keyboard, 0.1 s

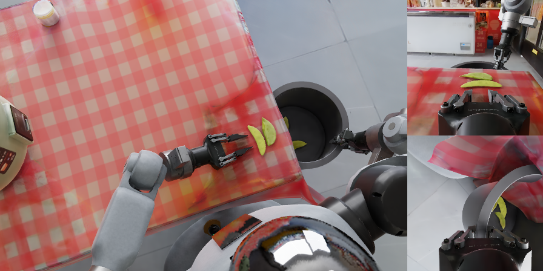R 377 1350 274, -32 94 13, -87 -34 36, 19. L 115 1248 258, 87 37 34, 36 0 -93, 32. Camera 1256, 0 98 22, 100 0 0

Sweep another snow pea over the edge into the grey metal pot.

R> x19 L> d7 w2 e1 x1
